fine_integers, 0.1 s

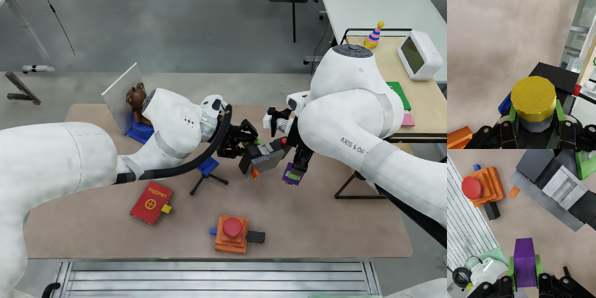R 342 -198 229, -16 10 -98, 92 -35 -19, 26. L 448 -103 169, 0 -79 -61, 25 -59 76, 47. Camera -2 3 879, 53 -2 -85, 0 -100 2
34213,-19764,22927,-24412,-16845,1211,2641,44784,-10301,16939,22179,2827,-1401,4687

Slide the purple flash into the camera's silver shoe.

34532,-18218,23259,-25085,-15395,1360,19,45125,-6968,17891,22446,3371,-865,709
